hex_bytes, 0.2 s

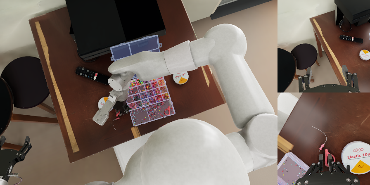R -82 1093 97, -9 92 -39, -84 14 53, 11. L -392 824 -19, 0 59 81, 100 1 -1, 71. Camera 1108, 0 99 16, 100 0 0

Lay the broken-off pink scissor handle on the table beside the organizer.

8037FC7F6800800800BCE800800800800800800000
